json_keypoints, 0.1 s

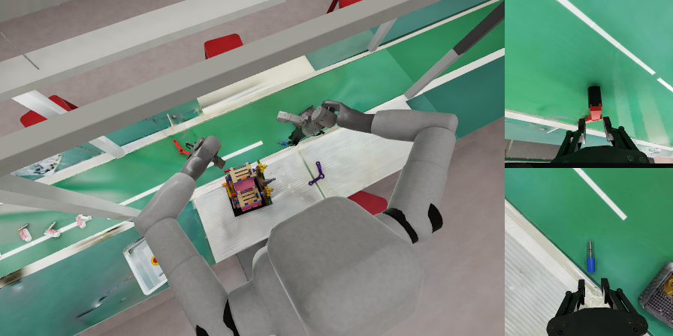R 433 -260 51, 21 28 -94, 71 -70 -5, 24. L 590 184 42, 43 30 -85, -65 76 -6, 27. Camera 129 95 1014, 26 -13 -96, -45 -89 0
{"right": {"points": [407.6, -293.5, 163.7, 417.0, -244.8, 52.2, 448.4, -275.8, 50.1]}, "left": {"points": [537.9, 147.8, 143.7, 574.5, 201.6, 40.2, 605.1, 165.9, 43.2]}}

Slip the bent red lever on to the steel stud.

{"right": {"points": [407.5, -294.0, 163.6, 416.7, -244.6, 52.2, 448.8, -276.2, 50.0]}, "left": {"points": [541.5, 152.9, 129.5, 578.4, 207.8, 26.7, 609.2, 172.1, 29.5]}}
